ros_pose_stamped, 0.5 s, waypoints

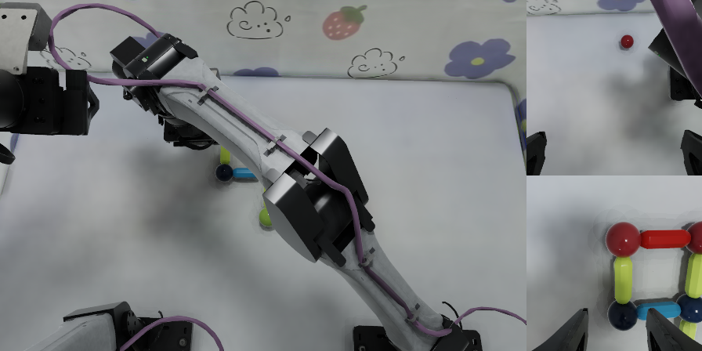R 345 119 93, 16 -13 -98, 1 -99 13, 37. L 279 271 317, 47 -1 -88, -3 -100 0, 90. Camera 45 -3 726, 34 4 -94, 4 -100 -3
right_pose: {position: {x: 0.3448, y: 0.1186, z: 0.0932}, orientation: {x: 0.994, y: 0.009, z: 0.082, w: 0.066}}
right_gripper: {position: 0.0374}
left_pose: {position: {x: 0.2787, y: 0.2710, z: 0.3166}, orientation: {x: 0.970, y: -0.014, z: 0.241, w: 0.002}}
left_gripper: {position: 0.0896}

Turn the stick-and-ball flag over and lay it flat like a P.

right_pose: {position: {x: 0.3404, y: 0.1028, z: 0.0225}, orientation: {x: 0.994, y: 0.010, z: 0.068, w: 0.079}}
right_gripper: {position: 0.0364}
